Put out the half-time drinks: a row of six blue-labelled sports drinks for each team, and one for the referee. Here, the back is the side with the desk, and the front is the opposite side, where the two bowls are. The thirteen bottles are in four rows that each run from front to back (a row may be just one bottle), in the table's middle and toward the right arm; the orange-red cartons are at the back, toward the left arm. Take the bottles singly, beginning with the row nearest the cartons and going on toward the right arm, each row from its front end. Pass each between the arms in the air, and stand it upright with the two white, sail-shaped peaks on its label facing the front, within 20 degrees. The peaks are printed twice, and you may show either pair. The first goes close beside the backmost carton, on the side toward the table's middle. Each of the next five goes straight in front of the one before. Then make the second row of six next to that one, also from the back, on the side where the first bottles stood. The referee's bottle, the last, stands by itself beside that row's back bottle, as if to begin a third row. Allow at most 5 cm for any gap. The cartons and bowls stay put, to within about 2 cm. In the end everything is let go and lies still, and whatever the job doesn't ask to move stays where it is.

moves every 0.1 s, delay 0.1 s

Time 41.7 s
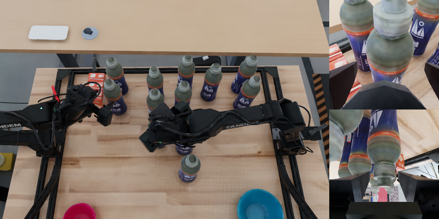C565 R489706330450569552429500430039 L442716356550554568581500441076

R500500500500500501462 L498490498
R500501500500499500463 L499493500
R500501500500500500463 L499495500
L499494500
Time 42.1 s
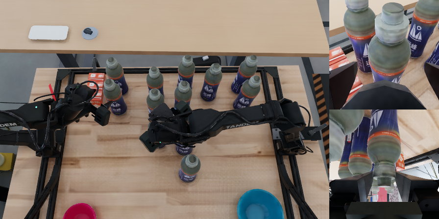C565 R489706330449569551429500430039 L442713356550554568581499442076

L500493500
R500495500 L500492500
R500490500 L499490500
R500487500 L499488500
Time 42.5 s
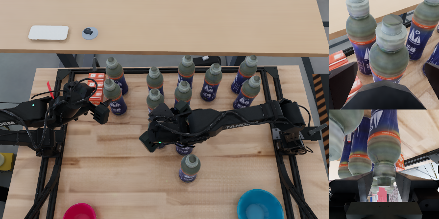C565 R489706330450570551429501429039 L442709356550553568581499442076

R500484501 L500488500
R500482501 L499489500
R500482501 L499488499
R500488500 L499494500
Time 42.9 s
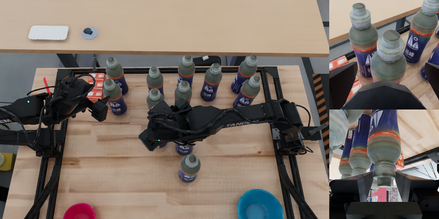C565 R489702330450570551429501429039 L442703356550553568581499442076

R500494500
R500496500 L500503500
R500496501 L500502500
R500497501 L500502500
R500497501
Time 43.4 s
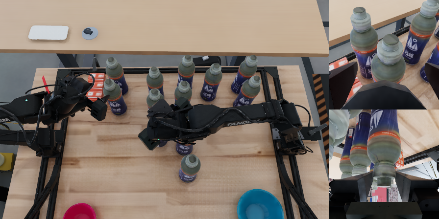C565 R489700330450570551429501429039 L442702356549554568581499442076

hold
hold
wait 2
R499500498500498500490
R497500490499492499490
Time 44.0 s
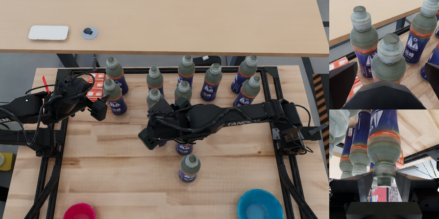C565 R489700330450570551429500429039 L442702356549554568581500442076

R494500481498484497490
R492499472497476496490
R491496465497471497490
R492493461498467499490
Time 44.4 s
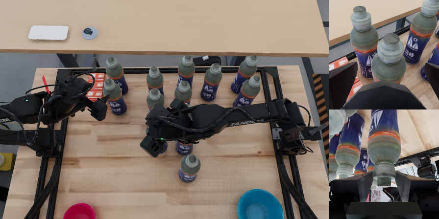C565 R486699321440574532453500412039 L442703356549554568581500442076

R493490458500465501490
R495488458501465502490
R497486460501467504490
R500485465501471505490
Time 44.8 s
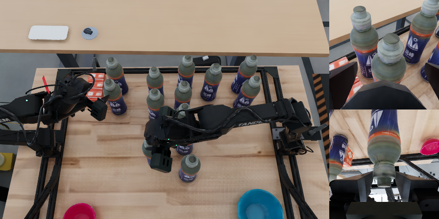C565 R484695307432573504493499400039 L442703356549554568581500442076

R501488474502478505490
R501493485501486503490
R500497493500494502490
R500499498
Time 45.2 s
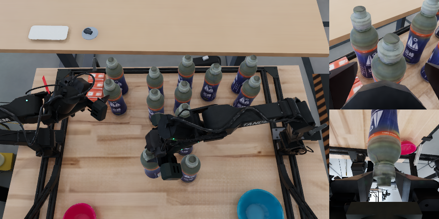C565 R484692298430570486520500402039 L442703356549554568581500442076

hold
hold
hold
L508500494499504500500
L528501479498516502500
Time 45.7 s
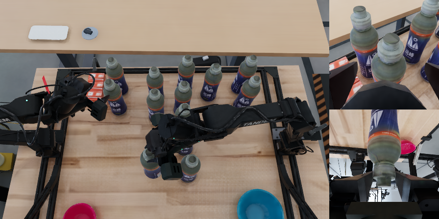C565 R484692298429569485520500402039 L442703355550554568581500441076

L551499456498532502500
L565498432499545502500
L565497413500552501500
L556496402500553499500
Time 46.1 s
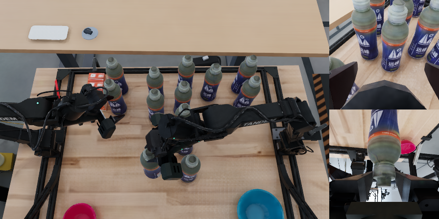C565 R484691298429569485520500402039 L461703335573558537546500411076

L541496403501549498500
L525495418501540497500
L511496448501525497500
L504498479501510498500
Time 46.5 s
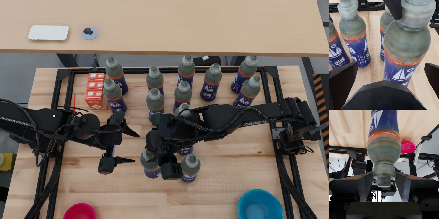C565 R484691298429569485520500402039 L473702300582556487485499401076

L501499496
hold
hold
hold
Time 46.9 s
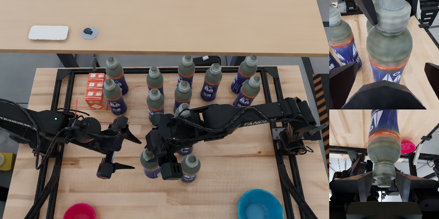C565 R484691298429569485520500402039 L474702297582555483480500402076

hold
L505503499
L510506498
L512507498
L511507498
L511507498
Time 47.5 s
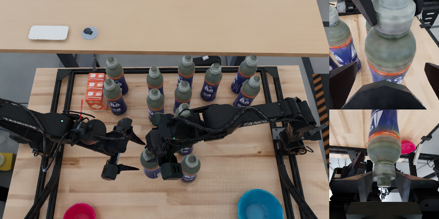C565 R484691298429569485520500402039 L477704296582555483480500402076

L512506497
L512505497
L512506497
L512507497
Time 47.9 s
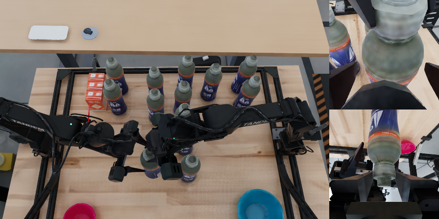C565 R484691298429569485520500402039 L483708295582555483480500402076

L512506497
L507503498
L504501499
L504501499
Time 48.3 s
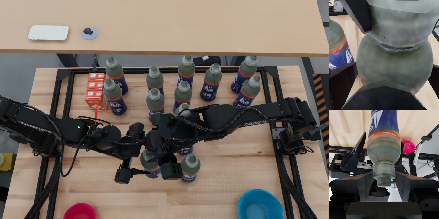C565 R484691298429569485520500402039 L486710295582555483480500402076

L503501499499500500460
L501500499499500500460
L500499500499500500460
L500499500500500500460
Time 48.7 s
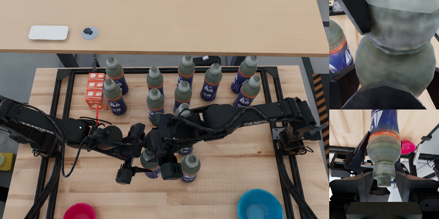C565 R484691298429569485520500402039 L486710294582555483480500402064

L500500500500500500460
L500499500500500500460
R500502501500500499514 L501498500
R500504500500500499511 L501497499500500499490
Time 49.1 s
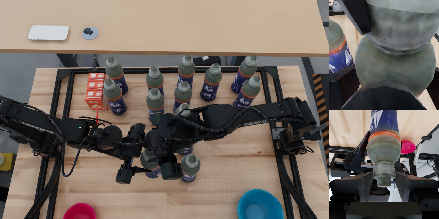C565 R484691298429569485520500402039 L486710294581556483480500402064

R502499501500500500509 L500498499
R505499500 L500497500
R506498501 L501496500
R505498501 L501496500
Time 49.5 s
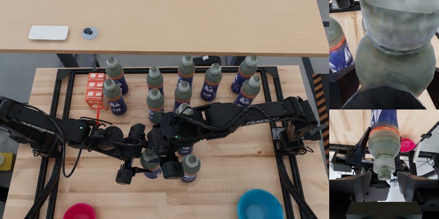C565 R485689298428568485520500402048 L486711294581557483480500402064

R505499500 L501496499
R505498500 L501496500
R504500501 L500498500
R503499501
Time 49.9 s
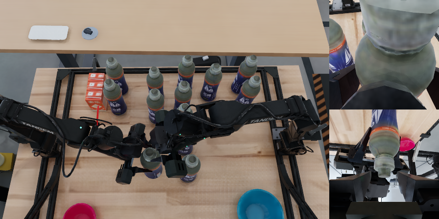C565 R487687299428568485520500402048 L486710294581556483480500402064

R503501501
R503501500
R503501500
R503501500
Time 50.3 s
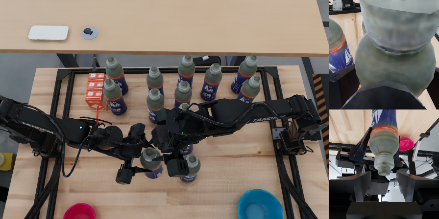C565 R488685299428568485520500402048 L486710294581556483480500402064

R502501501
R503501500500500498532
R503501501500500498532
R503501501500500499521
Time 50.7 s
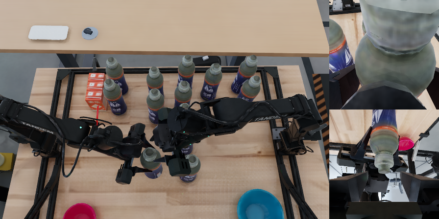C565 R489684299428568485520500402067 L486710294581556483480500402064

R503502500
R503501500
R503501500
R502501501
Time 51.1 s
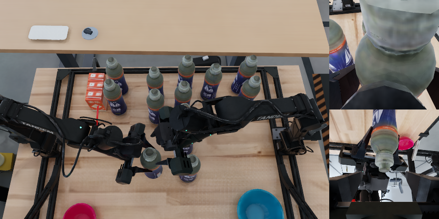C565 R490683299428568485520500402079 L486710294581556483480500402064

R501503501
R500504500
R500504500
R500504500
R500504500
R500504500
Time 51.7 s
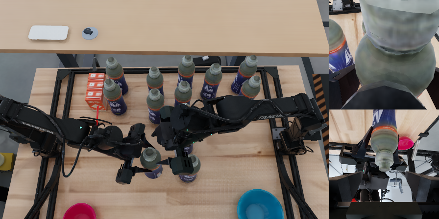C565 R491683299428568485520500402079 L486710294581556483480500402064

hold
hold
hold
L499501501499498500490
L495505507498493503490
